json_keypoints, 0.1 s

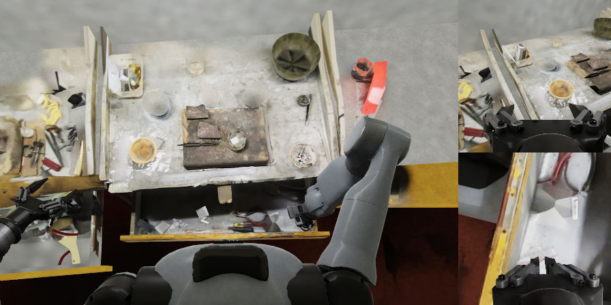R 243 -280 -209, -6 6 -100, 97 24 -4, 10. L 294 450 235, 74 -31 -60, -37 -93 2, 90. Camera 44 2 1150, 34 -1 -94, -3 -100 0
{"right": {"points": [250.7, -287.2, -89.8, 228.9, -283.7, -208.7, 258.0, -276.4, -210.1]}, "left": {"points": [205.6, 487.9, 306.3, 273.8, 399.4, 236.0, 314.8, 501.3, 233.4]}}

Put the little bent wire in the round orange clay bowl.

{"right": {"points": [251.6, -284.4, -84.6, 234.9, -278.8, -203.7, 254.3, -273.9, -204.5]}}
